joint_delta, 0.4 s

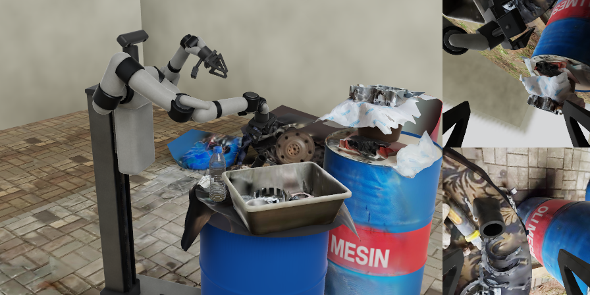R joints -56 -5 -53 -68 -26 -19 -75, 452 224 173, -8 40 -91, 32 88 36, 89. L joints 45 70 125 -141 29 -37 -88, 278 253 415, 77 -3 -64, -33 84 -43, 89. Camera 961 -1651 823, -32 88 -34, 94 34 0

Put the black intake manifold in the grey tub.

R432452386549462518516500
